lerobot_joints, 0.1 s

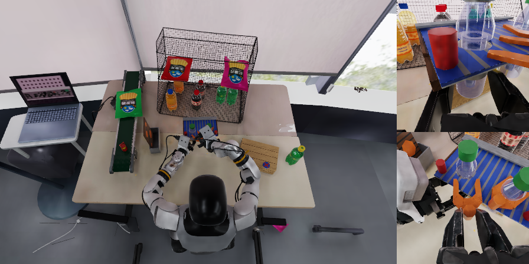R joints -71 -31 30 3 90 70 -37, 382 4 162, 60 42 -68, 58 -82 0, 15. L joints -44 34 -46 20 -52 -3 10, 444 56 102, 91 -40 -12, -41 -91 0, 40. Camera -146 44 1126, 51 -2 -86, -1 -100 2
{"right_j1.pos": -70.8, "right_j2.pos": -30.7, "right_j3.pos": 30.1, "right_j4.pos": 3.4, "right_j5.pos": 90.3, "right_j6.pos": 70.1, "right_j7.pos": -37.1, "right_grip.pos": 18, "left_j1.pos": -44.5, "left_j2.pos": 34.0, "left_j3.pos": -46.1, "left_j4.pos": 19.7, "left_j5.pos": -51.7, "left_j6.pos": -3.2, "left_j7.pos": 10.0, "left_grip.pos": 49}

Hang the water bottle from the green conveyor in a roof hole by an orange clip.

{"right_j1.pos": -72.6, "right_j2.pos": -29.2, "right_j3.pos": 31.5, "right_j4.pos": 6.6, "right_j5.pos": 87.6, "right_j6.pos": 69.2, "right_j7.pos": -35.0, "right_grip.pos": 0, "left_j1.pos": -44.4, "left_j2.pos": 34.0, "left_j3.pos": -46.0, "left_j4.pos": 19.7, "left_j5.pos": -51.7, "left_j6.pos": -3.2, "left_j7.pos": 10.0, "left_grip.pos": 0}
